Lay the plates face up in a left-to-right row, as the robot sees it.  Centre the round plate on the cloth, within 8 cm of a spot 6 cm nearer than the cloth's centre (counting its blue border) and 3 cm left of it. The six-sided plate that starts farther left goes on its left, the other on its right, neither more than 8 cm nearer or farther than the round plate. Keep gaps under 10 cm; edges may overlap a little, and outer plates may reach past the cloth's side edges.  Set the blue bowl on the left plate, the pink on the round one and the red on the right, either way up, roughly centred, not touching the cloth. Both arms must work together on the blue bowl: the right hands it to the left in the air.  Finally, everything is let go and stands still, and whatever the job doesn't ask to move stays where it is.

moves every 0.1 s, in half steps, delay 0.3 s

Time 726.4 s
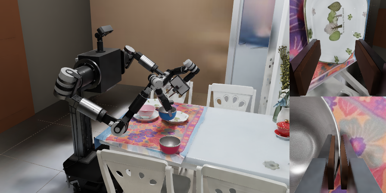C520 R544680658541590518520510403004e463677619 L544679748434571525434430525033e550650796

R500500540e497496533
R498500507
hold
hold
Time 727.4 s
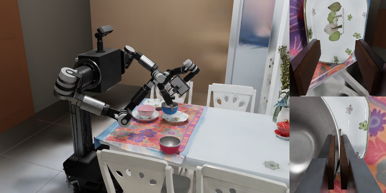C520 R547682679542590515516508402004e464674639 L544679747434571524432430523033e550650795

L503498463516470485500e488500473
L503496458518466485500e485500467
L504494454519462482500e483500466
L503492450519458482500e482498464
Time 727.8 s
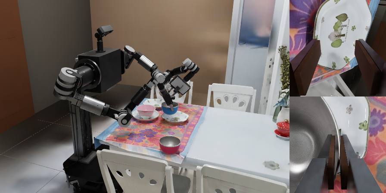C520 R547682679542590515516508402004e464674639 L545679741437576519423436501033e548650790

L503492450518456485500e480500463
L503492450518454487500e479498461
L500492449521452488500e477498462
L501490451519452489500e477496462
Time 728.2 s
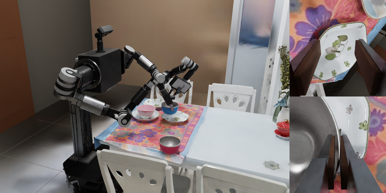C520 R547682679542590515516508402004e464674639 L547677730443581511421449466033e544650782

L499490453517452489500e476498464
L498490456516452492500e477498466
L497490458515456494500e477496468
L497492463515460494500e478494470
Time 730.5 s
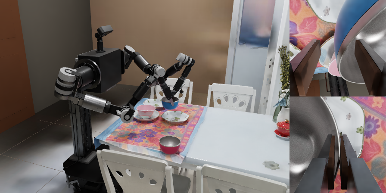C520 R547672680542590514516508402004e468668640 L546672708454588494475481405033e532648765

L502500499500500500494
L500500500500500500494
L500500500500500500494
hold
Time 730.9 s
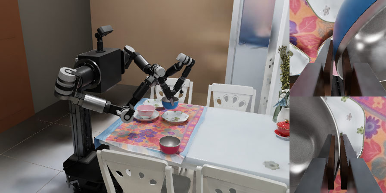C520 R547672680542590515516508402004e468668640 L546673707453588494475481405007e532648765

hold
hold
hold
R500500500500500500530
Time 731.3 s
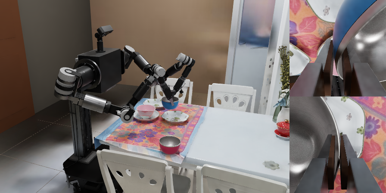C520 R547672680542590515516508402004e468668640 L546673707453588494475481405007e532648765

R500500500500500500530
R500500500500500500512
hold
hold
hold
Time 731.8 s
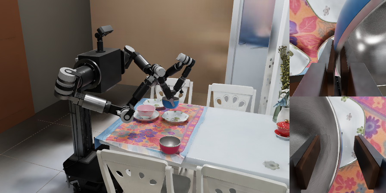C520 R547672680542590515516508402033e469667640 L546673707453588494475481405004e532648765

R488474496
R478446491
R480438493
R480440493
R488466496e512480487
R498492501e506494487
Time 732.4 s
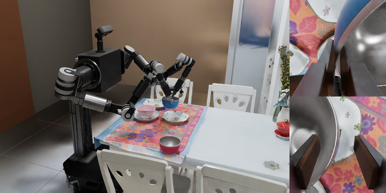C520 R544663678542590514516508402033e470664640 L546673707453588494475481405004e532648765

hold
hold
hold
L502500506499504498497e504502505
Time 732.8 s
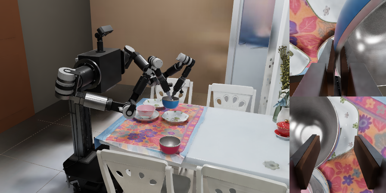C520 R542659678542590515516508402033e472661638 L546673707453588494475481405004e533648765

L509500524497512493497e515510522
L513502546494524485497e529518543
L510508567496538482497e538522562
L500518585500550483497e543524576
L487530601504558483497e542526584
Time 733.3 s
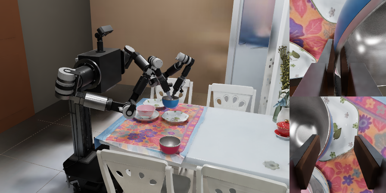C520 R542659678542590515516508402033e472661638 L548672713458591497464480409004e536650771

L473540615510564488497e538526590
L461546624517566494497e534522590
L457546625519564499497e527518584
L458540616518556504497e519516574
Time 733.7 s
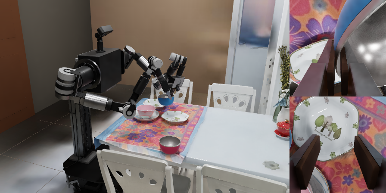C520 R542659678542590515516508402033e472661638 L545678735472595515426489434004e544655787

L466530592517542506497e512510555
L480518555510524505497e508506531
L493506520503508501497e502502512
L500502504
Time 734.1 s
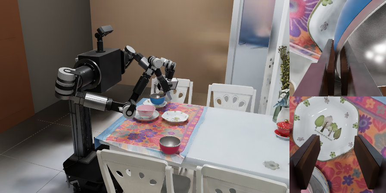C520 R542659678542590515516508402033e472661638 L536687759482590539405493470004e549658802

hold
hold
hold
L500512500
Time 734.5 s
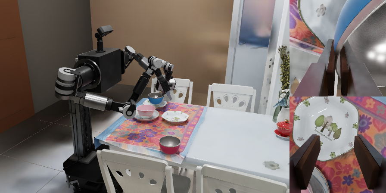C520 R542659678542590515516508402033e472661638 L535687762483590540404493474004e550659805

L500524500
L498526501
L498526501e483532496
L500522500e483532494
L497514499
L500510500
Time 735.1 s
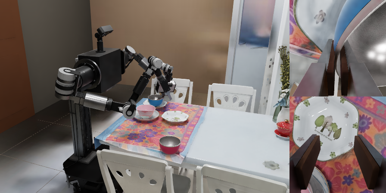C520 R542659678542590515516508402033e472661638 L535693762483590541404494474004e548662806

L500506500500500500531
L500500500500498500530
L500500500500500500513
hold
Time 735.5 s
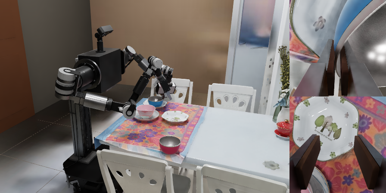C520 R542659678542590515516508402033e472661638 L535695762483590540404493474021e547665806

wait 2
L505466485
L513430472
L507412480500500500540
L502402495500500500540
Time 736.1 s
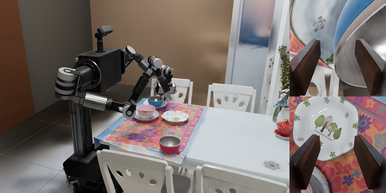C520 R542659678542590515516508402033e472661638 L535692761483590541404493474033e547663804

L501444497500500500517
L501488497e507484502
Le505492507
hold
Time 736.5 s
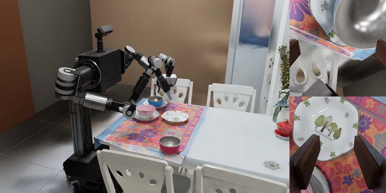C520 R542659678542590515516508402033e472661638 L536675759482590541404493474073e550654798

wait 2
R503512497506500504500e500504494
R508546488518504519500e497514480
R511582479532512533500e490524463
R509604473544518543500e485536450
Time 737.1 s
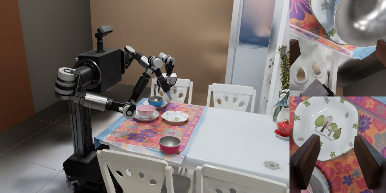C520 R542660678541590516516510402033e472662636 L536675758482590541404493474073e550652798

R503610469552522549500e481540443
R498602467554526548500e476542443
R496584467551526545500e477538449
R496562472541522536500e480528458
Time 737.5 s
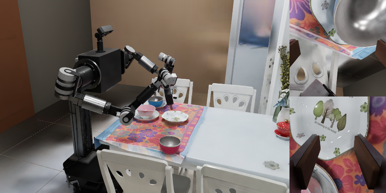C520 R544680673516589543496544410033e469668628 L536675758482590541404493474073e550652798

R497536480525514521500e486518473
R498514490507506508500e495508491
hold
hold
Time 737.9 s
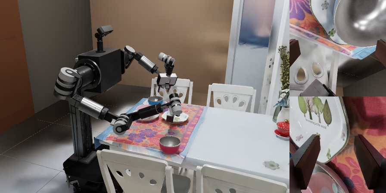C520 R544694667503574567468564430033e466674619 L536675758482590541404493474073e551652798

hold
hold
R501510508500500500489
R501518515500500500489
R500522517
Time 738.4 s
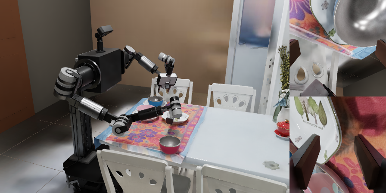C520 R544695667503574567467564431033e465675619 L536675758482590541404493474073e551652798

R500522517
R498522518
R498522518
R499520515
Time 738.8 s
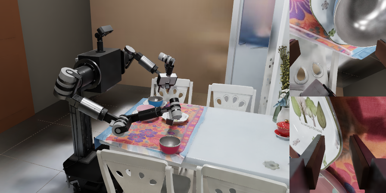C520 R544699670503574567467564431023e464676620 L536675758482590541404493474073e551652798

R500510506500500500477
R500502500500500500477
R500502500500500500490
R500502500500500500490
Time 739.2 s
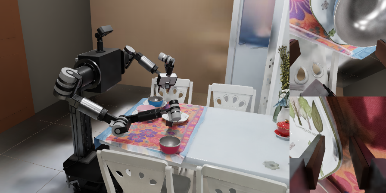C520 R544702673503574567467564431011e463677622 L536675758482590541404493474073e551652798

R500502500500500500490
R498480501
R498458501
R502446499500500500492
R502440499500500500493
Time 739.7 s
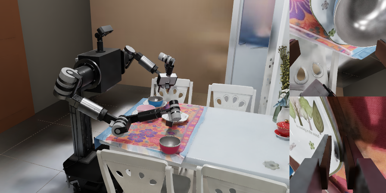C520 R544701673503574567467564431009e464676622 L536675758482590541404493474073e551652798

R502440499499498498495
R502440499499500498495
R501466502500500500495
R501492502
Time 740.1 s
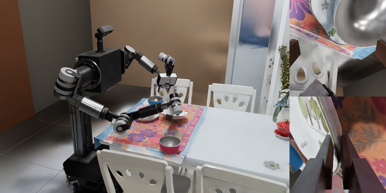C520 R544688673503574567467564431006e467672622 L536675758482590541404493474073e551652798

hold
hold
hold
R498500490501500497495e495508491
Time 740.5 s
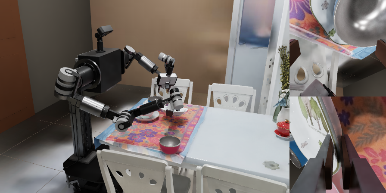C520 R544684673503574567467564431006e468670621 L536675758482590541404493474073e551652798

R489500466505504496495e484524470
R473504435509506495495e467542442
R454508411508504493495e453554420
R428514399508502493495e434562403
R400522399506498493495e412566392
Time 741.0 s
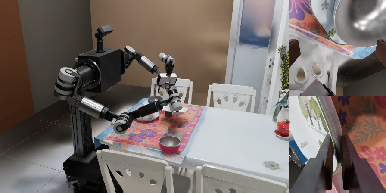C520 R541683666507571570468568434006e463675614 L536675758482590541404493474073e551652798

R370530406502494495495e396564389
R348534420501488497495e385556394
R336534438498484501495e382542403
R337532452496482506495e387528414
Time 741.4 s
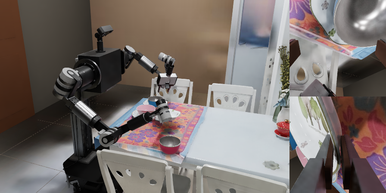C520 R519687645509567574473573437006e446687593 L536675758482590541404493474073e551652798

R353528468496482508495e401516430
R385522479496486508495e423510450
R431514487498492505495e455504472
R476506494e484502491
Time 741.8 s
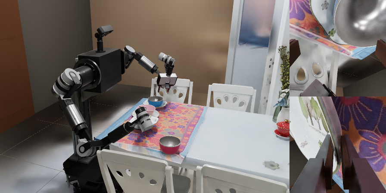C520 R483693635496568573481572433006e425695575 L536675758482590541404493474073e551652798

hold
hold
hold
hold
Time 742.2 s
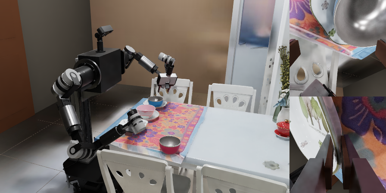C520 R475695633492568572482570431006e416696570 L536675758482590541404493474073e551652798

R500512500
R500524500
R500526500
R500526500
R498524501
R498518501
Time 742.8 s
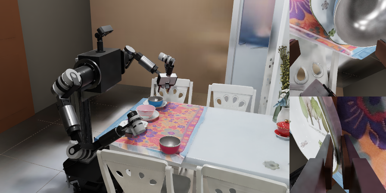C520 R475698633492568572482571431006e415697571 L536675758482590541404493474073e551652798

R500512500
R499506498500498500521
R499504498500498500520
R500502500500500500507
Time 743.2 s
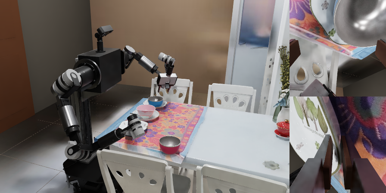C520 R475702633492568573482571432008e413698571 L536675758482590541404493474073e551652798

hold
hold
hold
R503472475
